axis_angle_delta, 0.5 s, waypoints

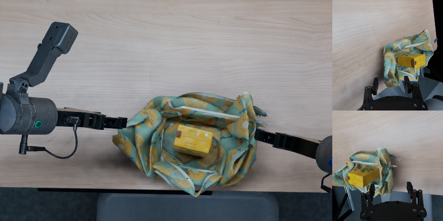R 267 -137 150, 26 38 -89, -8 -91 -41, 70. L 293 164 144, 9 -59 -80, -22 -79 57, 57. Camera 162 56 1071, 16 0 -99, 2 -100 0

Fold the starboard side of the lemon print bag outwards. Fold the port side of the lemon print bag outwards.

right position: -1.4 0.9 -1.7; rotation: 0.38 0.92 0.02 4.9
left position: -0.8 -1.7 -1.2; rotation: 0.86 0.49 0.09 7.7; gripper: 5.6
